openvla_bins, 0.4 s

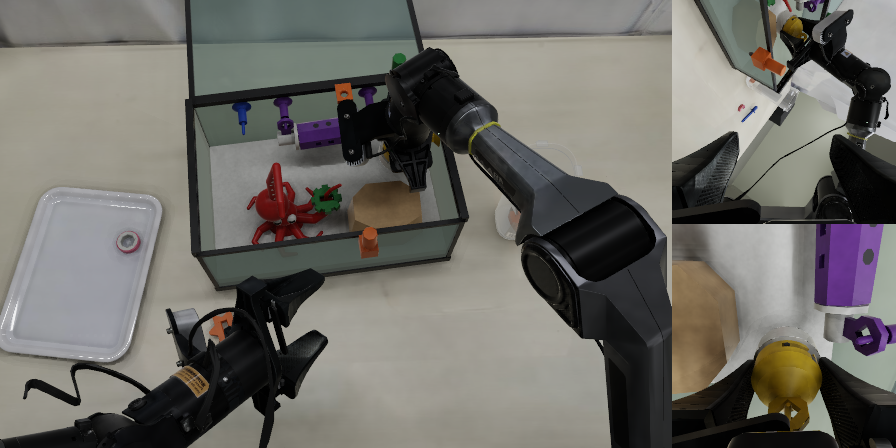R 93 -110 868, 1 19 98, -13 -97 19, 51. L -27 91 626, 68 -43 60, -2 -82 -57, 77. Camera 852, -1 -40 -92

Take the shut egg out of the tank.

122 132 126 128 128 128 28 128 128 128 128 128 128 199
